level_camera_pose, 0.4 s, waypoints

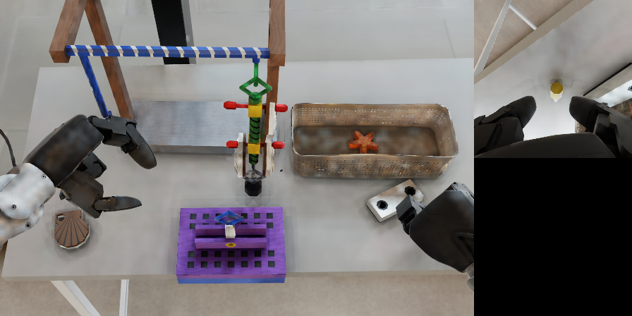R 271 669 328, 36 82 45, -79 0 62, 34, tips -21 78 124, -20 120 117, -53 60 57. L -125 521 314, 72 69 -7, 26 -17 95, 38, tips 4 58 128, 3 105 132, 42 40 58. Camera 702, -2 83 55, 100 2 0
R568667332536582545421500562034t500500500i500500500m500500500 L469630328572569493526483595038t500500500i500500500m500500500

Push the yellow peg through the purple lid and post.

R568672335536582545421500562031t500499500 L469630328572569493526483595045t500501500i500499500
